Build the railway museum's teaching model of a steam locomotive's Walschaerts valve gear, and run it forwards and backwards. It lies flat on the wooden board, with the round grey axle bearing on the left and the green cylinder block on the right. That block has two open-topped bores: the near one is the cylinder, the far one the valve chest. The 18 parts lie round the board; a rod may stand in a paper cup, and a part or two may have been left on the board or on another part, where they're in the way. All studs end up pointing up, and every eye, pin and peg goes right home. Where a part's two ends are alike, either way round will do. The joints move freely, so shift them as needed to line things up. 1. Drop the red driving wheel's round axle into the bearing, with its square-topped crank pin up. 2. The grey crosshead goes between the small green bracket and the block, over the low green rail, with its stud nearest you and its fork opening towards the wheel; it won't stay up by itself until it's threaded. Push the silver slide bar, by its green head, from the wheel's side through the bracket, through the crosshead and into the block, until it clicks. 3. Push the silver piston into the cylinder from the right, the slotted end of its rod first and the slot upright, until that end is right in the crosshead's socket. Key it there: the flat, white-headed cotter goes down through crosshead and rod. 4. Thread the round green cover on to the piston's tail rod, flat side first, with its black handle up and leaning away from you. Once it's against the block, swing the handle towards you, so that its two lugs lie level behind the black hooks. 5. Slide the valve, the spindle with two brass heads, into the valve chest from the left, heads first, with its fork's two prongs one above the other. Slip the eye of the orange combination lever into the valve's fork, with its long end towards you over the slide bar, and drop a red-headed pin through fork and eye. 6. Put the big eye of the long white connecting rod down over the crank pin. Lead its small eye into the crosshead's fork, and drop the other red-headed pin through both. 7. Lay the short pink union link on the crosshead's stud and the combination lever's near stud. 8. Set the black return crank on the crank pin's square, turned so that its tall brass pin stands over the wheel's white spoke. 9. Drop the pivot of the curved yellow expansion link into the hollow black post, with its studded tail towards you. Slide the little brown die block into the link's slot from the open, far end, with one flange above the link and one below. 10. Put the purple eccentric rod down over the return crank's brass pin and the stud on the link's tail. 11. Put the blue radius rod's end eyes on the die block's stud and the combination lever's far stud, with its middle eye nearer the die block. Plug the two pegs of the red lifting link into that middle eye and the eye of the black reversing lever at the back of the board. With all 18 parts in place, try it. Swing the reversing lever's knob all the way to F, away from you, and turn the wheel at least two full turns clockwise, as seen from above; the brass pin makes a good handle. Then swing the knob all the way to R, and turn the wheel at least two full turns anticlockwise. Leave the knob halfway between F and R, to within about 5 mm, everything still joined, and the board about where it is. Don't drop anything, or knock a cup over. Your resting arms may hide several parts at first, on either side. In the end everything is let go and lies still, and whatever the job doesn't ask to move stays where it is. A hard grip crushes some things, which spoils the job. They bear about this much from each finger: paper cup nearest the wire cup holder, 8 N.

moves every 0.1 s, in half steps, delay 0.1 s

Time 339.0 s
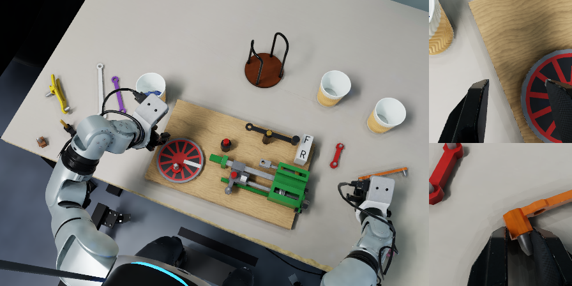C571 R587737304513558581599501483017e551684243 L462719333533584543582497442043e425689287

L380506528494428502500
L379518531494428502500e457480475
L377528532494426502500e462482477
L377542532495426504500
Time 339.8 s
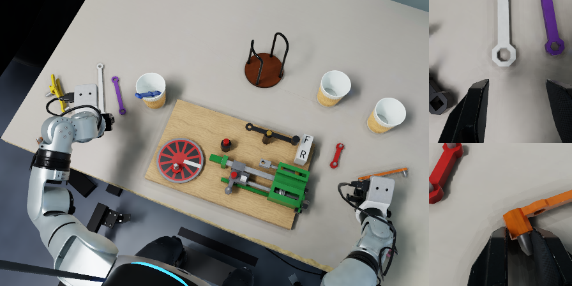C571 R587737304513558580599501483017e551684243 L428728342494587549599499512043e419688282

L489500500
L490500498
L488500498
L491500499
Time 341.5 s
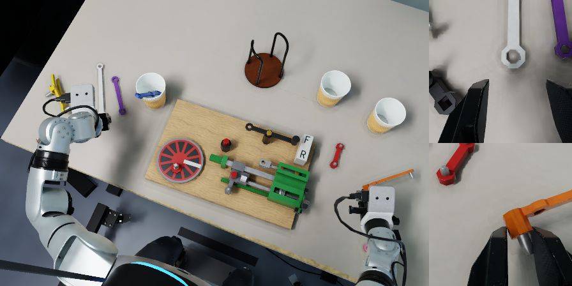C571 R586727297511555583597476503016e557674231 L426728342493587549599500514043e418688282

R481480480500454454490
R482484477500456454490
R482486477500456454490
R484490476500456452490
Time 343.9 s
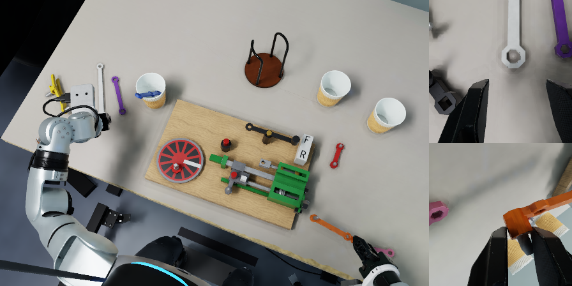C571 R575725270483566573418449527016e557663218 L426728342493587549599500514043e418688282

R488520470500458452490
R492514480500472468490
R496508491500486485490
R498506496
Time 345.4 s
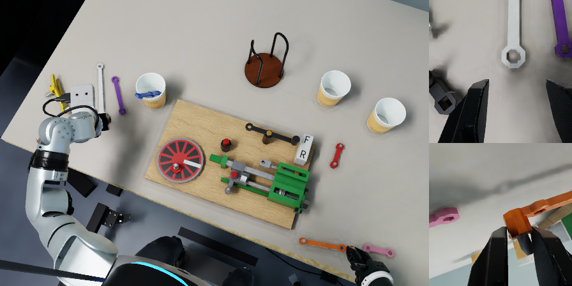C571 R573729267483570570408464513016e557664217 L426728342493587549599500514043e418688282

R504514500
R503512501
R503510501497500499490
R504512500497500497490
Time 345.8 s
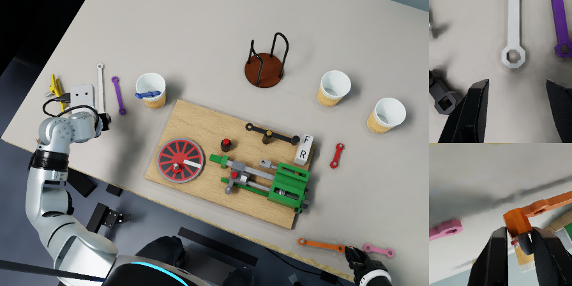C571 R574731267482571568408464513016e557665218 L426728342493587549599500514043e418688282

R504512500
R504510498
R504508498
R502508499
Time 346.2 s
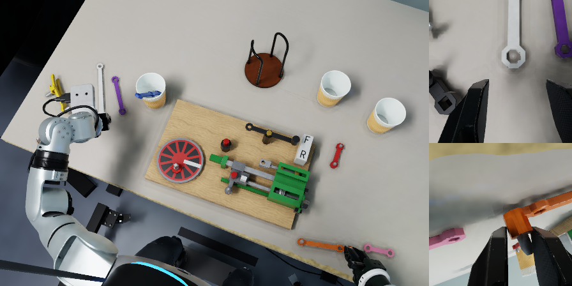C571 R574733267483572567407465513016e557666219 L426728342493587549599500514043e418688282

R504508500
R504504500
R504502500
hold
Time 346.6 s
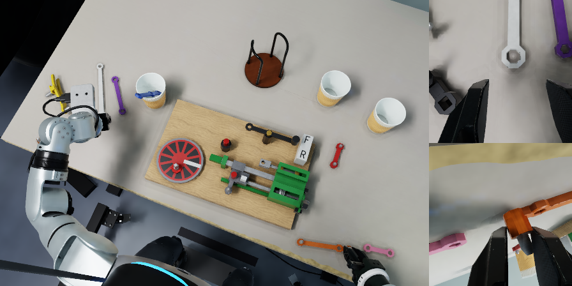C571 R574734268483572568407465513016e557667219 L426728342493587549599500514043e418688282

hold
hold
R502502499497502499516
R501502497498502501516
R499500498498500501512
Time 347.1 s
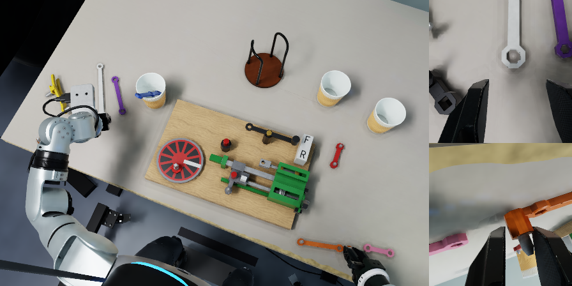C571 R574734267484573567407466515029e557667219 L426728342493587549599500514043e418688282

R499496503
R499496503
hold
hold
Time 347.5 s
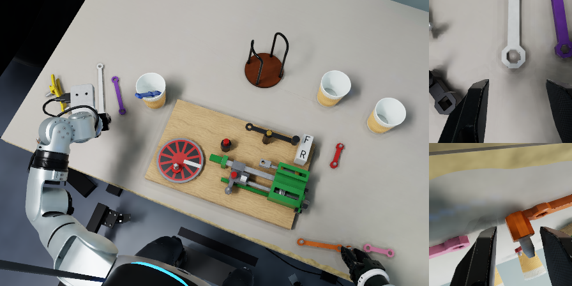C571 R574734267483572567407465514030e557666219 L426728342493587549599500514043e418688282

R502488490
R502476480503498501500
R499468472499506503500
R495466472495514504500
R480478484486528508500
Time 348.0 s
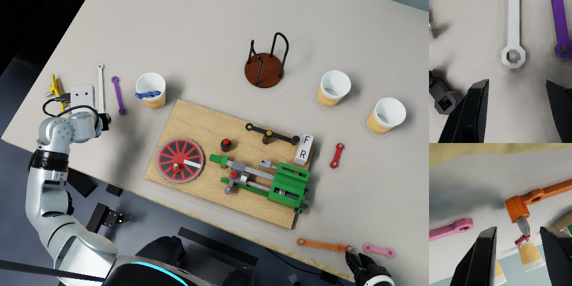C571 R575728263486572568408465518030e556662216 L426728342493587549599500514043e418688282

R470492500480538510500
R457500511478550514500
R454502515473558513500
R450502516472562516500
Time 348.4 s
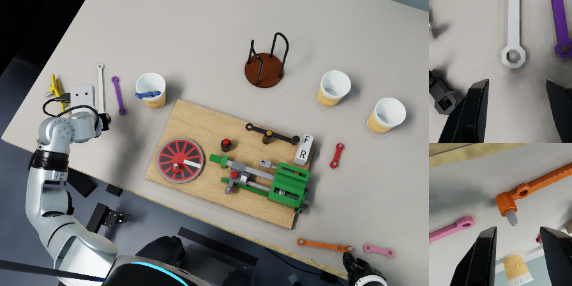C571 R571727263504582557422467553030e554656211 L426728342493587549599500514043e418688282

R449500517472562516500
R450498514472564516500
R450496516471564514500
R450496516472564516500
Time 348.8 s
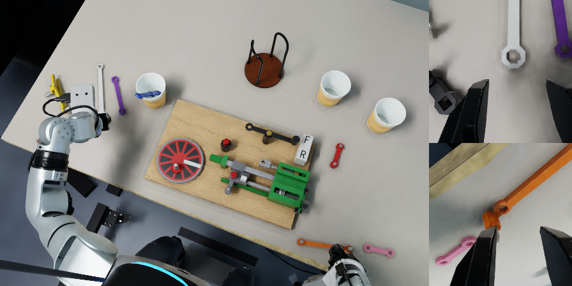C571 R565727265516590540447473581030e554656212 L426728342493587549599500514043e418688282

R452496515471566514500
R455494512471568514500
R455492512472568512500
R458492509472568512500
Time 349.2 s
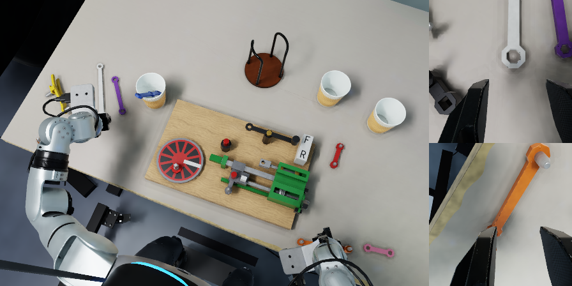C571 R557727268519597516485487598030e557660221 L426728342493587549599500514043e418688282

R459492511472568512500
R476492506483546507500
R493492503493522503500
R501492502500506500500
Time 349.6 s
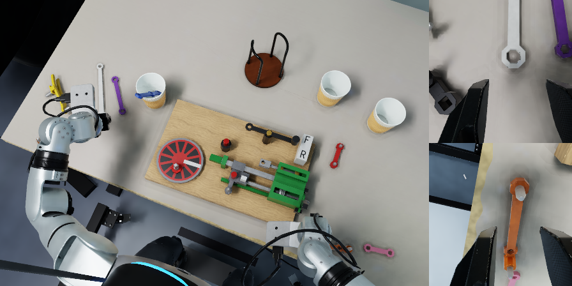C571 R552727268517599498514500599030e558664231 L426728342493587549599500514043e418688282

R497494508e500508500
R495494509e500508500
R496494510
R496494510
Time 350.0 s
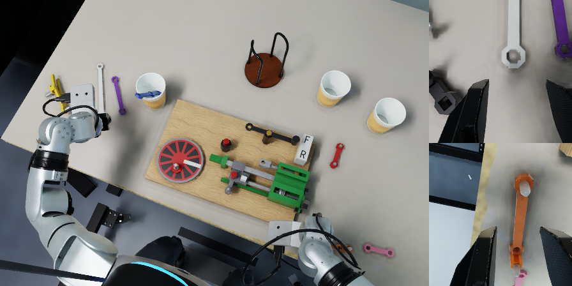C571 R552726268517599498515499599030e558664231 L426728342493587549599500514043e418688282

R497498503
hold
hold
hold
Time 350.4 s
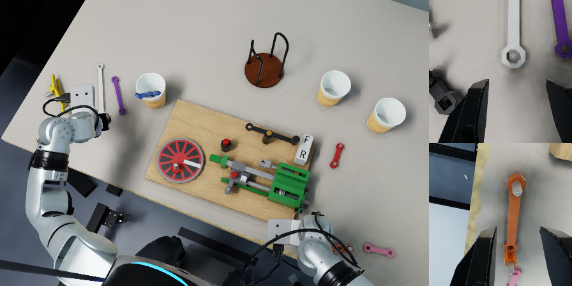C571 R552726269517599499514499599030e558664231 L426728342493587549599500514043e418688282

hold
hold
hold
R501518502500502500493
R503532503500502500493
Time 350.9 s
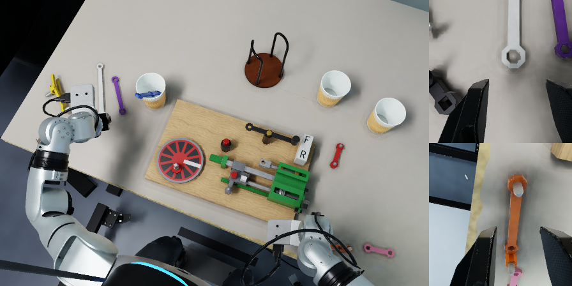C571 R552727269516599498514499599028e558665231 L426728342493587549599500514043e418688282

R508536503500504500495
R509522501
R506520500
R506520498
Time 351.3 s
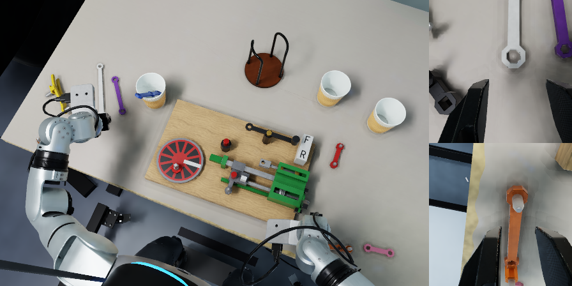C571 R552732269516599498516499599024e557668233 L426728342493587549599500514043e418688282

R506522498
R506518500
R506514498
R506514498
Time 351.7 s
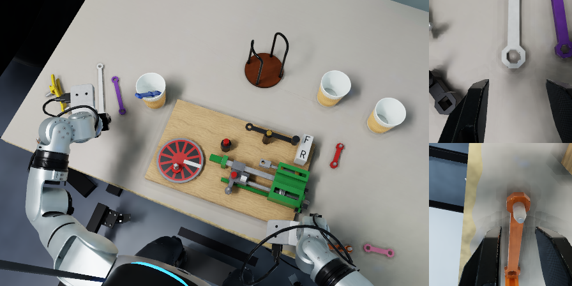C571 R553735269516599498516499599024e557669233 L426728342493587549599500514043e418688282

R506516498
R504514498
R504508498499500498494
R503504497499500498494
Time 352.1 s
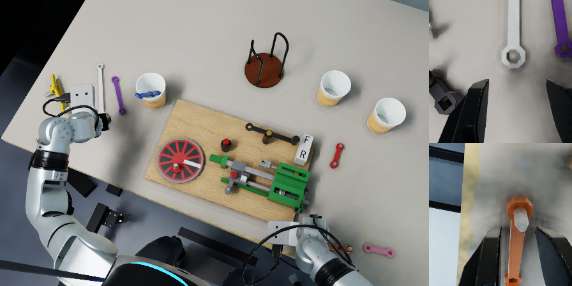C571 R553737269516599498515499599020e557670233 L426728342493587549599500514043e418688282

R503502497
R503502497
hold
hold
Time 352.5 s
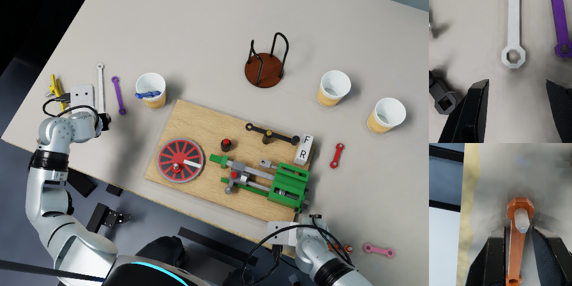C571 R553737269516599498515499599018e557670233 L426728342493587549599500514043e418688282

R502500499500502500482
R502500499500502500482
R500500500500500500492
R500500500500500500492
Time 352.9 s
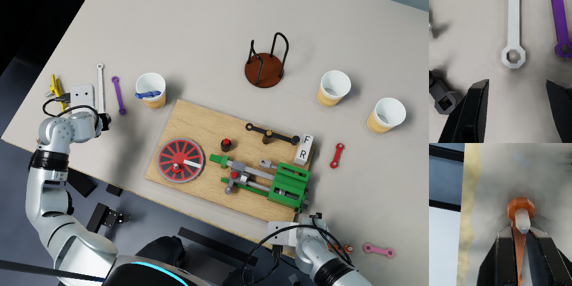C571 R553737269517599498516499599009e557669233 L426728342493587549599500514043e418688282

R500500500500500500492
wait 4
R500482500
R498462501
R487430510500486500492
R475408519501472502492
R465394525499458503492
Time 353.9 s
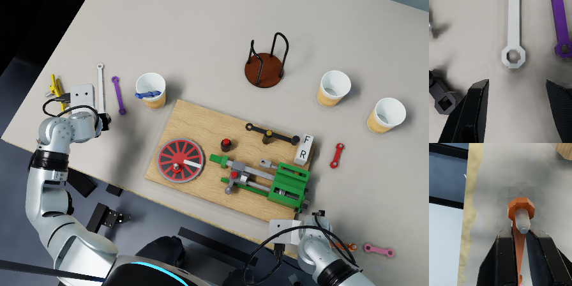C571 R553726271518598500510498599009e557665232 L426728342493587549599500514043e418688282

R460390528498452501492
R455410532498446501492
R451430533498442501492
R452460535498440501492
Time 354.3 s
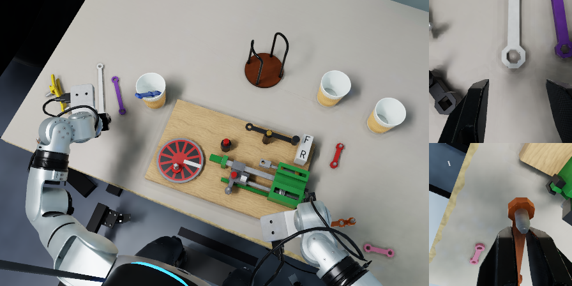C571 R545709277517598505478499598009e557658233 L426728342493587549599500514043e418688282

R453478539498440501492
R453492539498440501492
R457494542500440500492e486484540
R457494542502440499492e485480541
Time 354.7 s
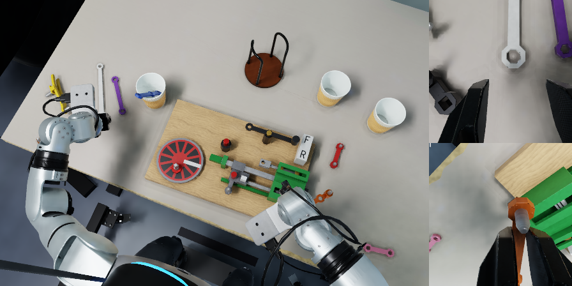C571 R537707284514599510444499583009e555657240 L426728342493587549599500514043e418688282

R457500537499440498492
R456510534496440502492
R456506540500440500492
R459516541502442499492
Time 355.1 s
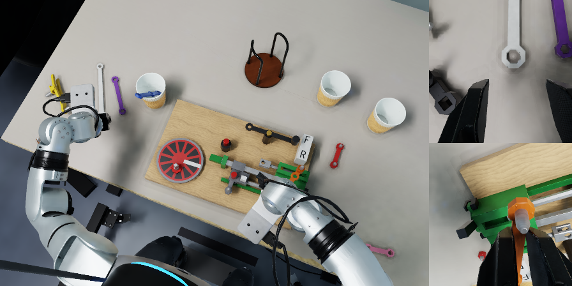C571 R528708290509599513418500557009e552656248 L426728342493587549599500514043e418688282

R459526541502442499492
R459546541502442499492
R460560540501440497492
R478540526501462497492
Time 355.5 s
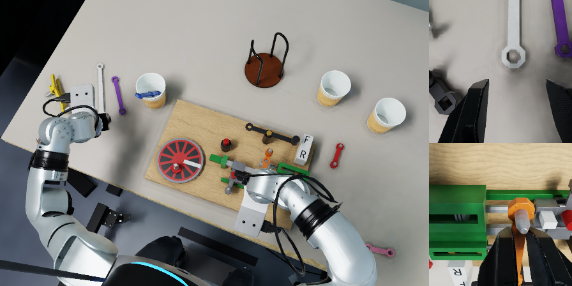C571 R518717298502599516402499520009e548660256 L426728342493587549599500514043e418688282

R497514514501484497492
R503498507
R498498505
R497498503
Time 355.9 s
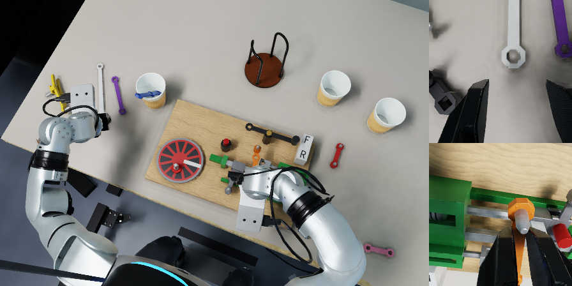C571 R518718299503599516401500517009e546662258 L426728342493587549599500514043e418688282

R497496503
R497496503
R497496503
R499496503
hold
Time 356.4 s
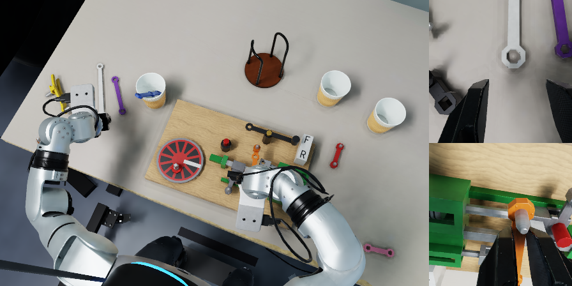C571 R518718299503599516401500516009e546662258 L426728342493587549599500514043e418688282

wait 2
R498506501
R500512500
R500514500
R502516499
R502518499
R501518497
